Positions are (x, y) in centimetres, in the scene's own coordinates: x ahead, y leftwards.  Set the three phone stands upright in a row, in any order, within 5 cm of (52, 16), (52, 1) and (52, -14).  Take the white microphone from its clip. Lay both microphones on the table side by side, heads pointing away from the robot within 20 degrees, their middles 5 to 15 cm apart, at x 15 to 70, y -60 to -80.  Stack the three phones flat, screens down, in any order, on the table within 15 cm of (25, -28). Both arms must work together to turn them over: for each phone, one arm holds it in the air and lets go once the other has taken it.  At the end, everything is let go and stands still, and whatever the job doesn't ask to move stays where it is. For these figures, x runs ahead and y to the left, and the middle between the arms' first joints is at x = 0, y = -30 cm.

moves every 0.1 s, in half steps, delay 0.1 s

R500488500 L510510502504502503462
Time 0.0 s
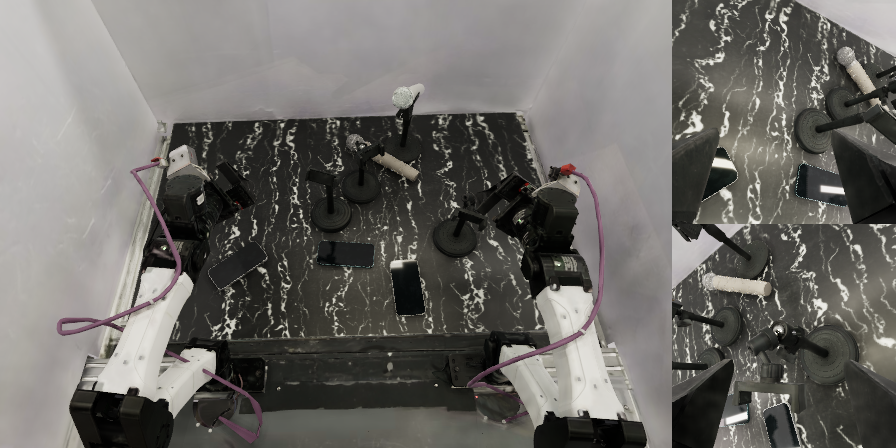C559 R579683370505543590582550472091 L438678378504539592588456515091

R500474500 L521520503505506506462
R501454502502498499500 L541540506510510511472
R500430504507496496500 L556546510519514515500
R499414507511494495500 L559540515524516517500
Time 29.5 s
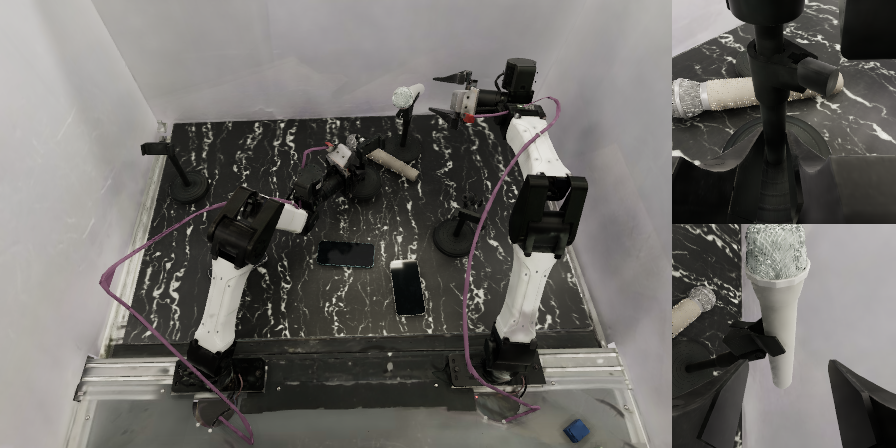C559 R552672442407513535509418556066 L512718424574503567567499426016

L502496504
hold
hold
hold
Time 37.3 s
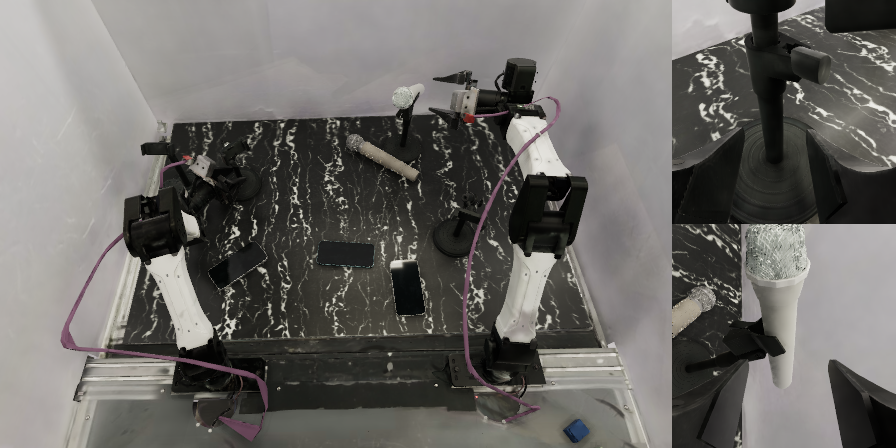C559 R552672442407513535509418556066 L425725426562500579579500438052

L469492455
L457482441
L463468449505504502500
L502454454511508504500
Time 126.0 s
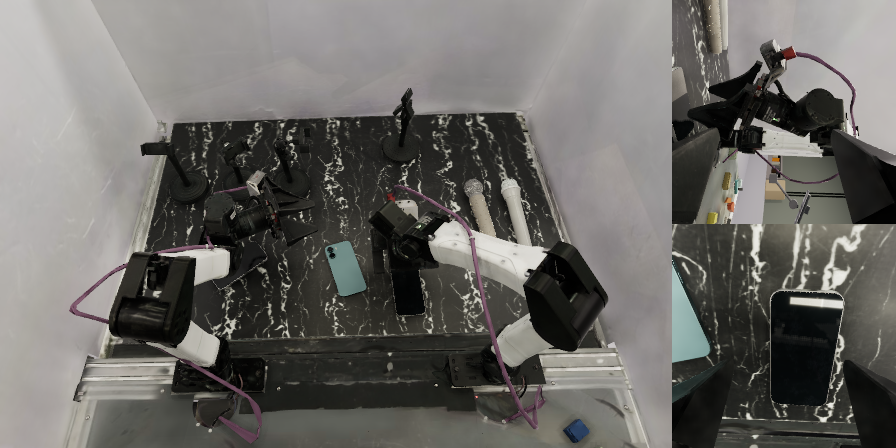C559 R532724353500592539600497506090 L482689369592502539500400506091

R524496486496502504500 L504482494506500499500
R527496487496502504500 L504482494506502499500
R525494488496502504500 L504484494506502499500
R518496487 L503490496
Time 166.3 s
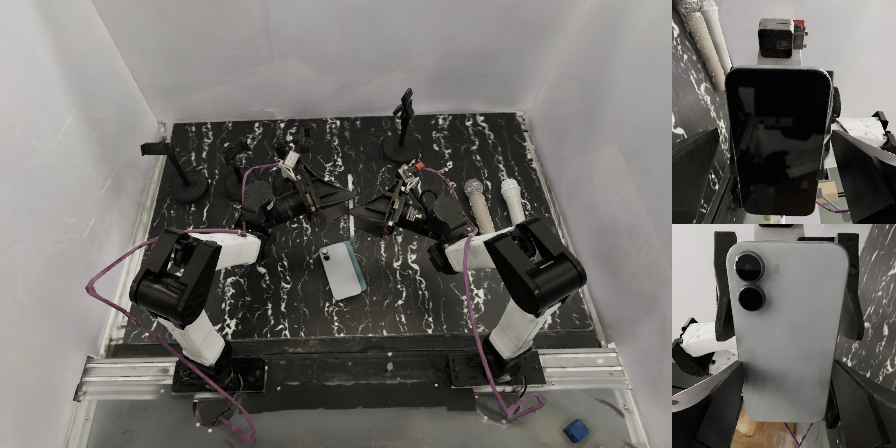C559 R501688368407491535499597524071 L502686376592496540506403477091

L496500502
L492500502
R509502500 L474500502
R518502500 L456500502
R538508495496502493490 L430500499
R554516487494502487490 L411504493
R549512487495502489490 L431510487
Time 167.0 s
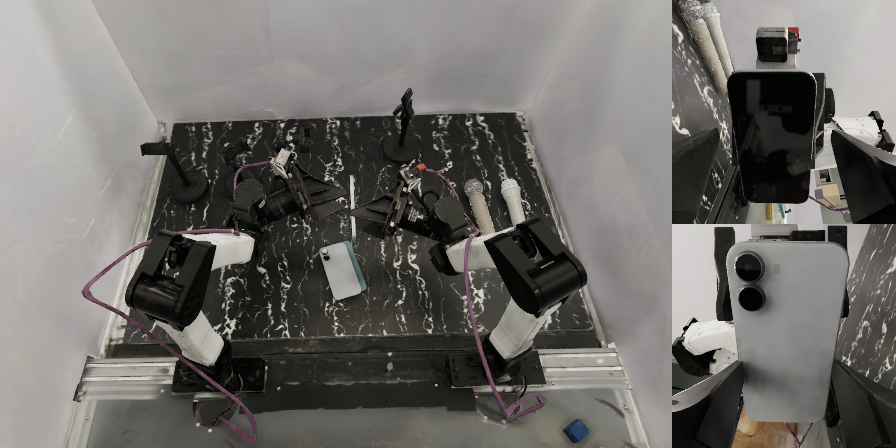C559 R505690367407493537501598521071 L494684378591495542506403475091

R547514477495502480490 L433510482496506502500
R545528469491502473490 L430512481496508502500
R547542465488504468490 L425512479496508500500
R556552463486506462490 L414512485496506500500
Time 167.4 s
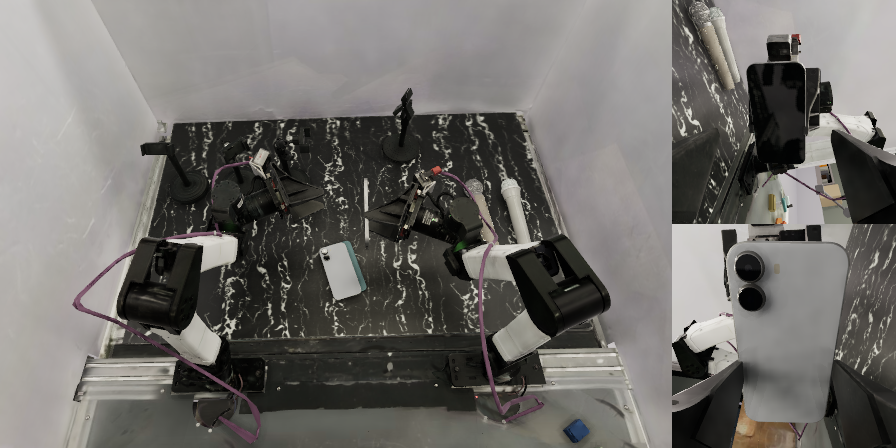C559 R512689364408500540509598520071 L482684378590495542506403475091

R558568464480508456490 L415512482494508501500
R550572466478506460490 L433512477494510501500
R554584460476506456490 L449512478494510501500
R556598455473508451490 L464514478493510499500
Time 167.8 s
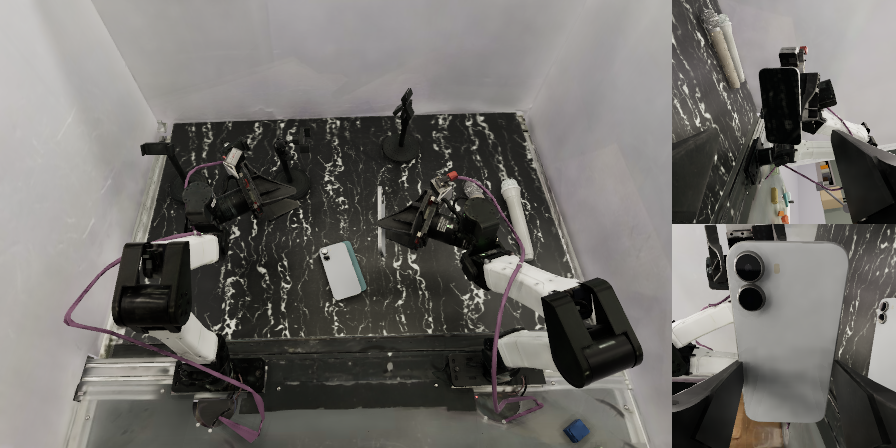C559 R519692361412515545524596516071 L470684378590494543506404474091

R546588462475506459490 L479514479493508499500
R539596456479502457490 L486516485491506500500
R531606455482500455490 L490520489491502500500
R527602455484498459490 L496520491490502498500
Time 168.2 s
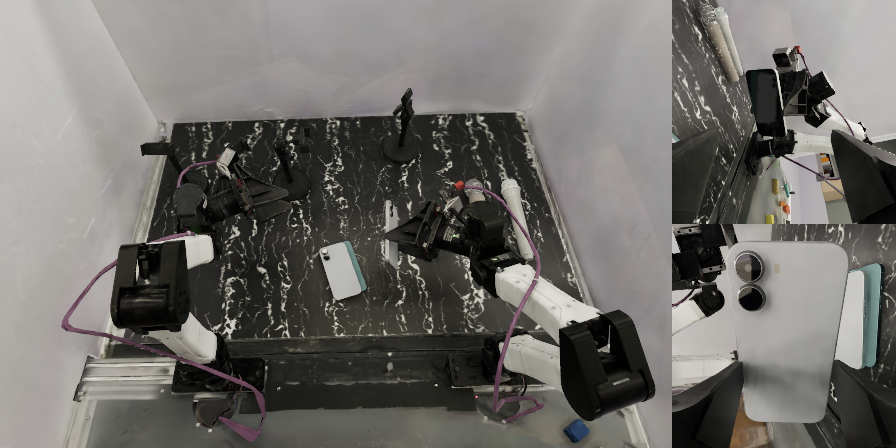C559 R525702357419534548542590507071 L468683376592494540505404472091

R525602452488496457490 L495520494490502498500
R521600447490494458490 L495518494490500498500
R518592451494492461490 L495518498488500499500
R515598450493492454490 L496516500491500500500
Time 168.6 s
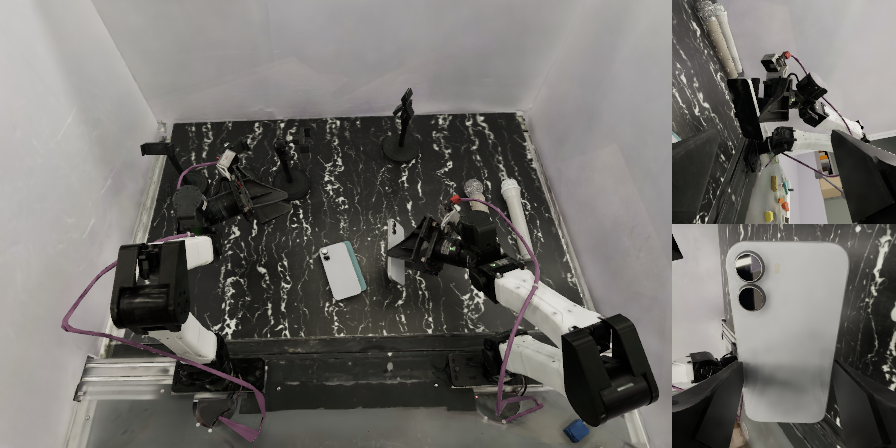C559 R528715352427550546558581503071 L468684375592494539505404474091

R512600452493492450490 L499512503493500499500
R510576462496492460490 L499510503494500501500
R495564471496490455490 L499510503
R481548485497490453490 L501506502
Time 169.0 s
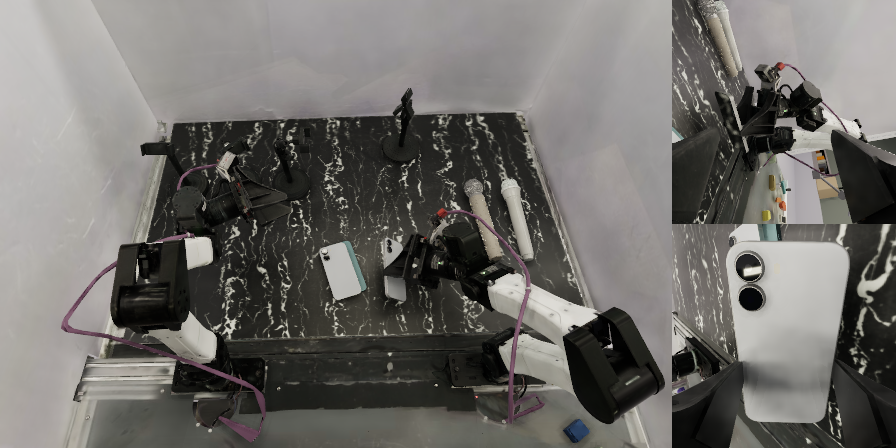C559 R528725347437563544572569505071 L467685375592495539505403476091

R450530494498484447490
R434502511504484445490
R430486526509486446490
R434488524510488444490
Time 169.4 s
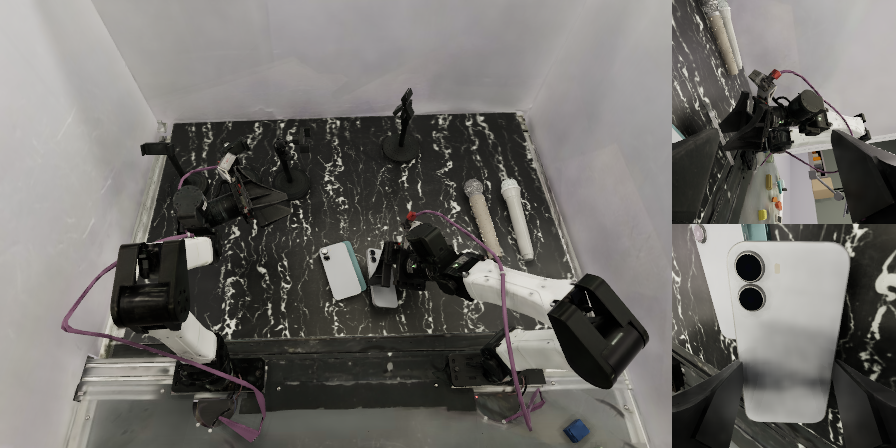C559 R516727347449577539585550513071 L467686375592496539505403478091

R444498517506488439490
R452504511504486436490
R455504509503486434490
R463502507503486434490
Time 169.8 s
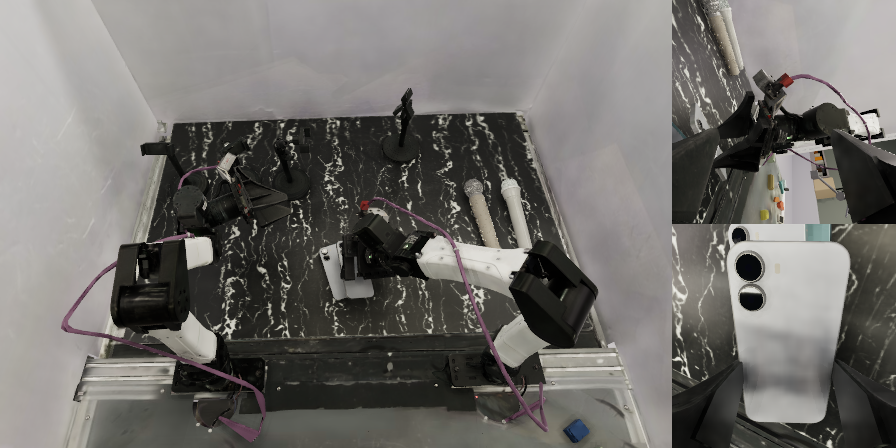C559 R501725351465585539593529522071 L467686375592496539505403477091

R489502501500490446490
R505510497500490451490
R518514496499492453490
R518512496498492461490
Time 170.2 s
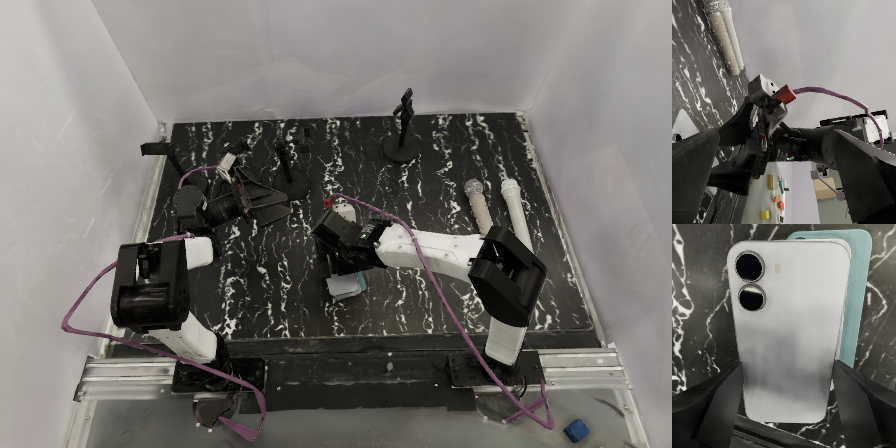C559 R494726353479589540596511526071 L467686375592496539505403477091

R516518492498494470490
R526522489497494477490
R528520493498496479490
R526522494498496483490
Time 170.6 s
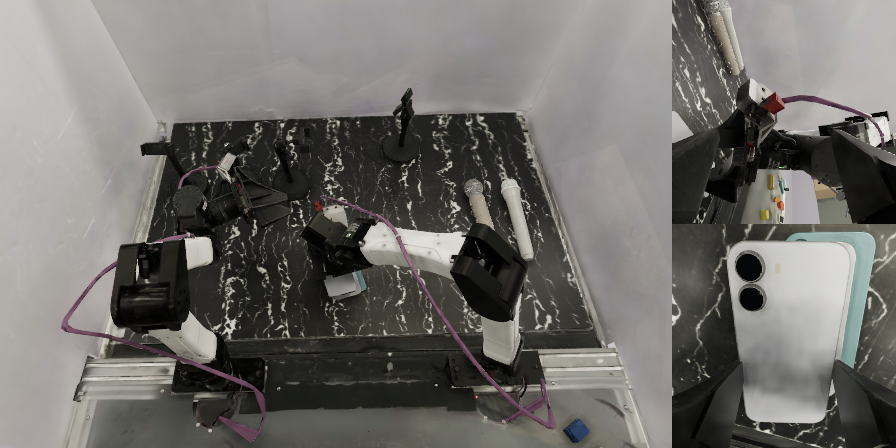C559 R493728353484590540596505527071 L467686375592496539505403477091

R523524493498496483490
R522524491497496486490
R522528491497496486490
R524530490497496486490
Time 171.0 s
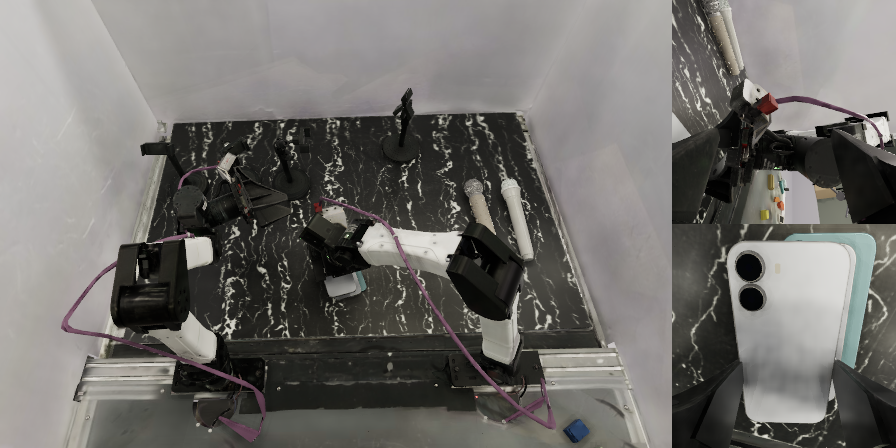C559 R493730353484590540596505527071 L467686375592496539505403477091

R526532489497496486490
R528528488496496484490
R526522489496496484490
R526518489497496486490
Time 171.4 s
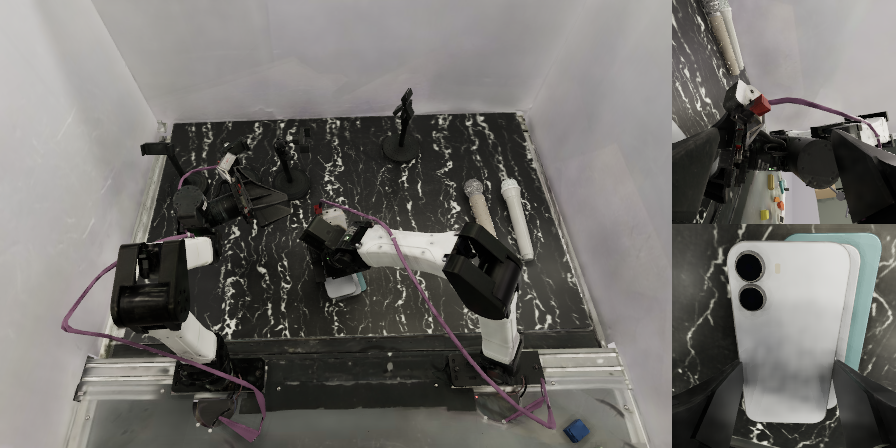C559 R493732353484590540596505527071 L467686375592496539505403477091

R526516489497496486490
R526514489497496486490
R528514488497496486490
R526514489497496486490
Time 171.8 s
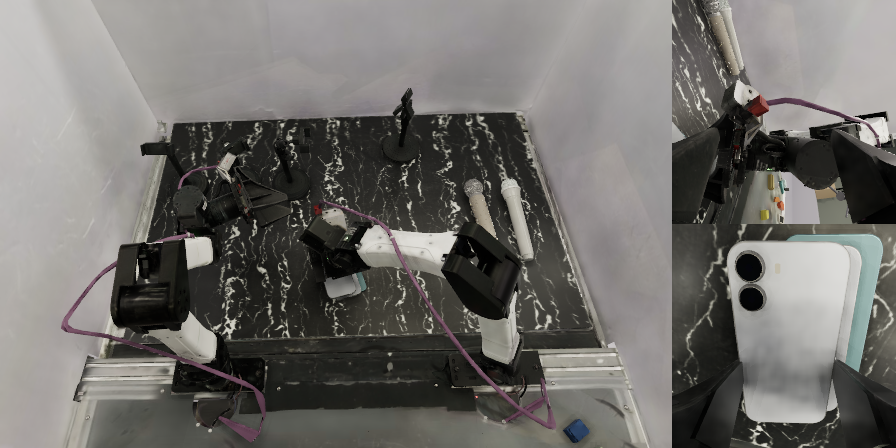C559 R493732354485590540596504528071 L467686375592496539505403477091

R525512488496496487490
R518508491496498488490
R511506495497500495490
R505502497
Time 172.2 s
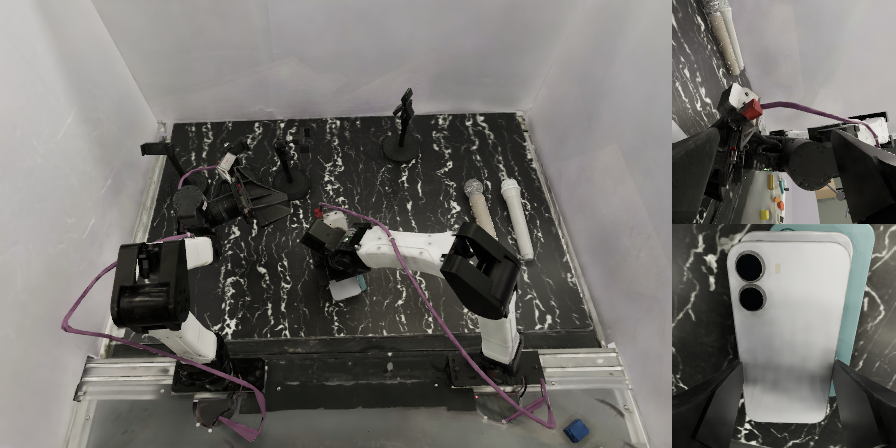C559 R496734352489592539596499529071 L467686375592496539505403477091

hold
hold
R500498500500500500521
R500498500500500500521
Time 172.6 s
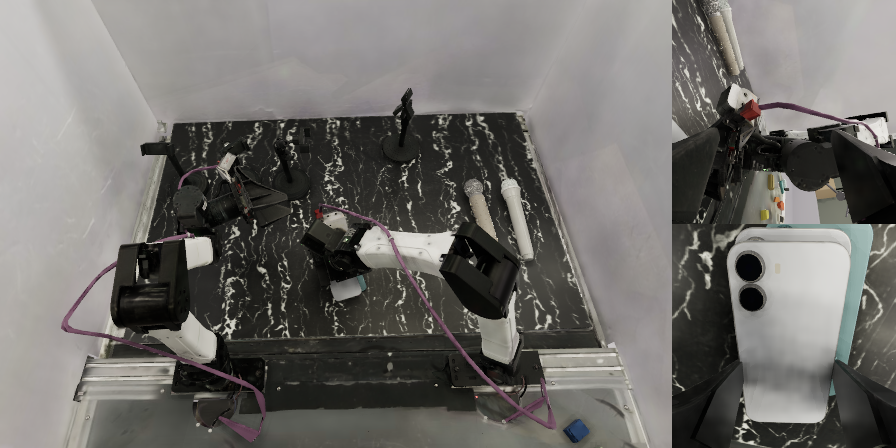C559 R496734352489592539596499529071 L467686375592496539505403477091

R500498500500500500520
hold
hold
hold
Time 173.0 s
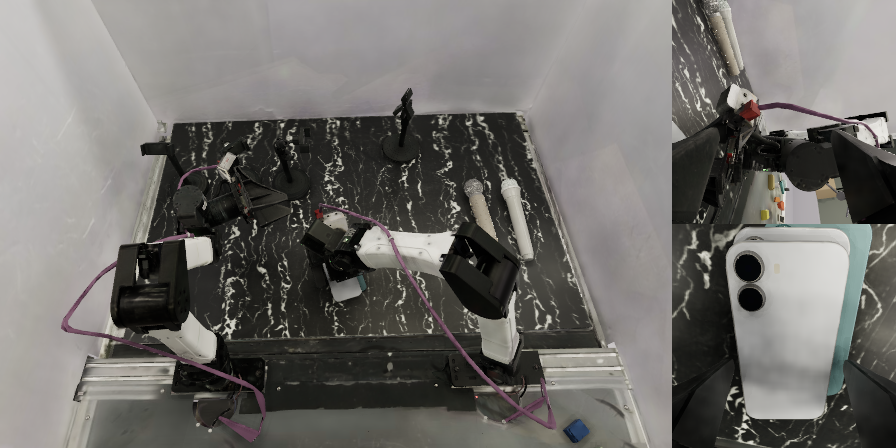C559 R496734352490592538596499529090 L467685375592496539505403477091

hold
R498496501
R498492501
R498476501
R498462501
R501434502
R503406505503502505500
R531392509505504506500
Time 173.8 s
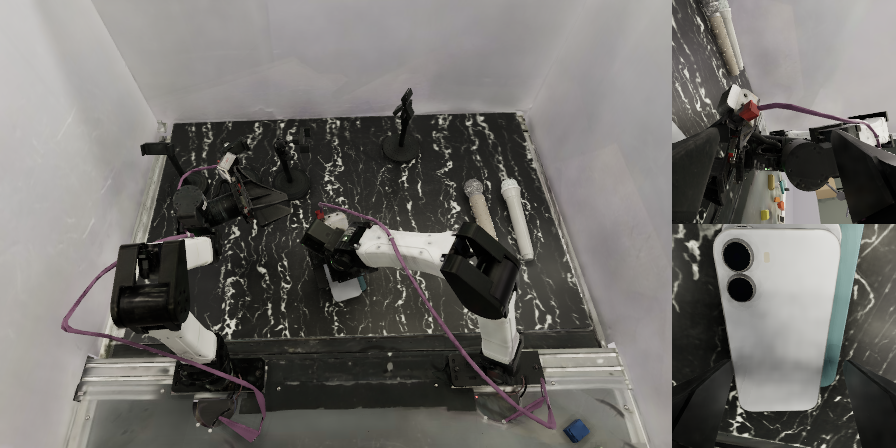C559 R498731351493593537596496529090 L467685375592496539505403477091

R563390509506508508500
R587408508505510506500
R600434508504512503500
R605460504501512497500
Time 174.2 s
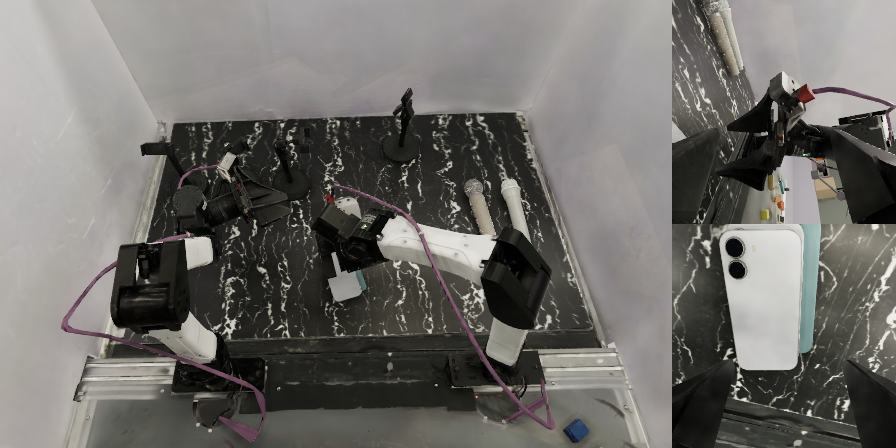C559 R506715352489591541597500525090 L467685375592496539505403477091

R574484501498506496500
R563486500498504496500
R555484502499504498500
R554482500
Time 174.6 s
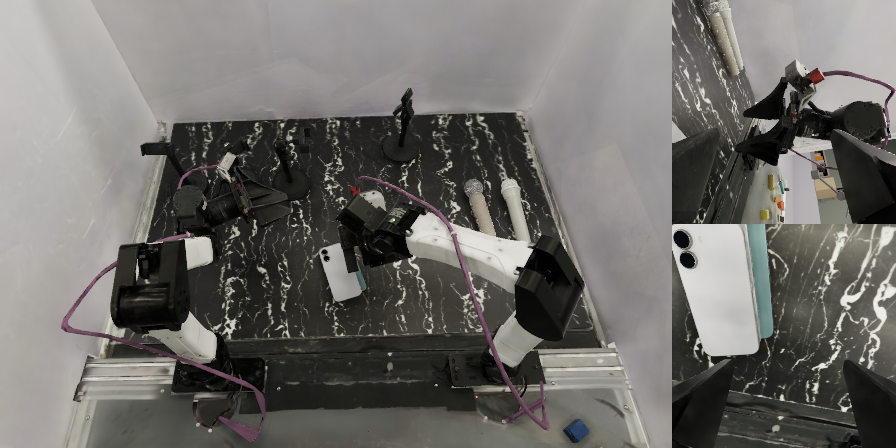C559 R516713352493591541597498522090 L467685375592496539505403477091

R549480500501504502500
R540482500
R535488498499504503500
R524494499
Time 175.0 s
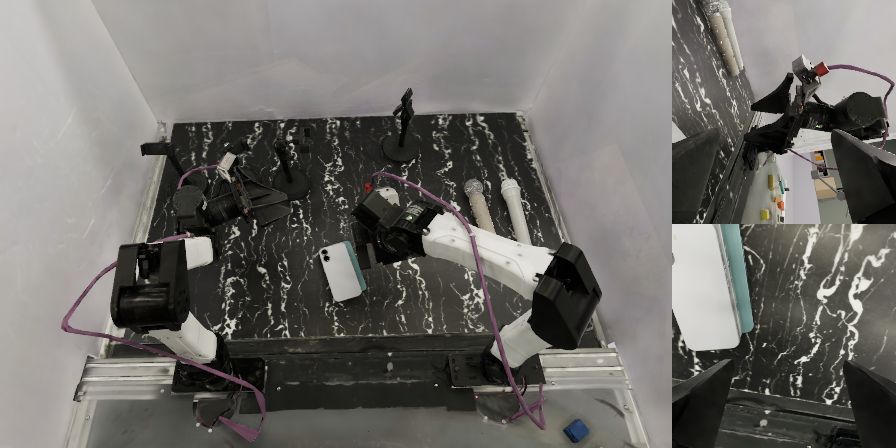C559 R523710352493590542598498520090 L467685375592496539505403477091

R521496498
R521496498
R523494497
R523490497
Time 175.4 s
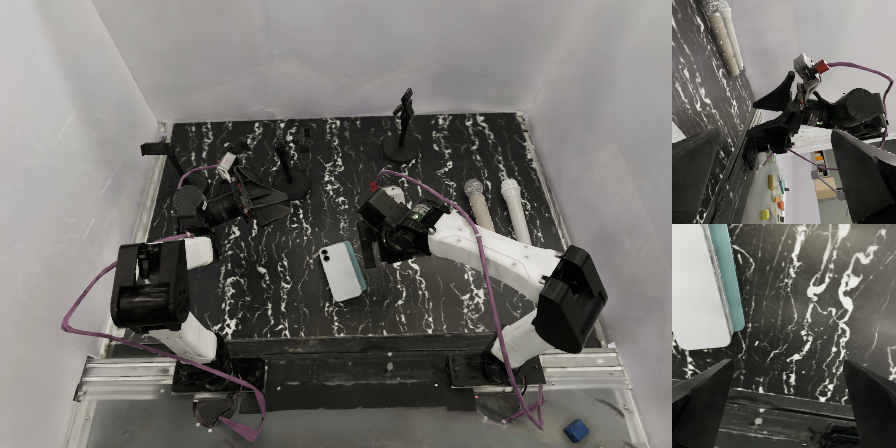C559 R525709353495590542598497519090 L467685375592496539505403477091

R519490497499502503500
R513494496
R509500496
R507502496
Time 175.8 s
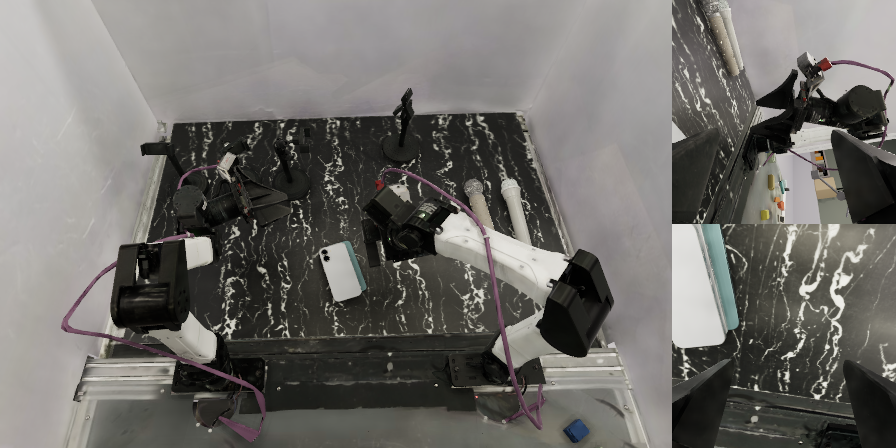C559 R527708353495590543598497519090 L467685375592496539505403477091

R505500497
R506500499
R504498500
hold
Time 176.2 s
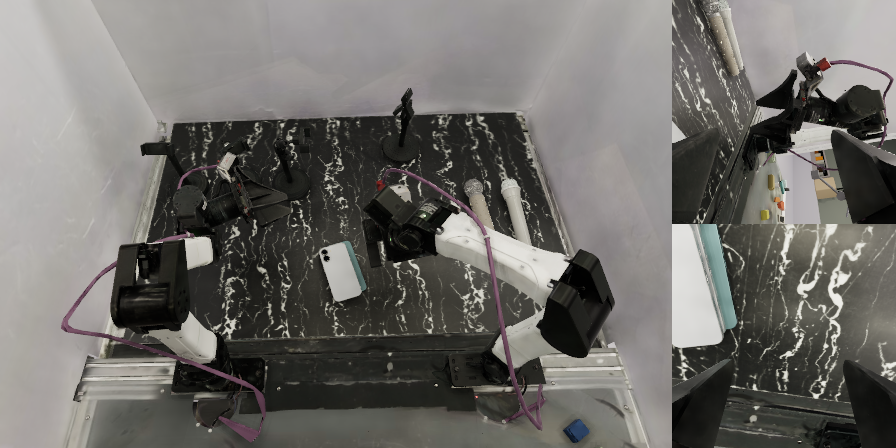C559 R528708353495590542598497518090 L467685375592496539505403477091

hold
R496500497
hold
hold
